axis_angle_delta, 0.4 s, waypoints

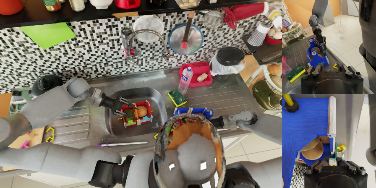R 318 -137 174, -6 87 -49, -100 -8 -2, 19. L 289 154 341, -2 -87 -49, -95 17 -26, 39. Camera -108 80 1127, 54 7 -84, 12 -99 0

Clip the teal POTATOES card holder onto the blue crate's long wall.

right position: 0.1 0.1 -0.4; rotation: -0.43 -0.42 0.80 0.2; gripper: 0.7
left position: 0.0 0.0 0.0; rotation: -0.96 -0.02 0.27 0.1; gripper: 3.9
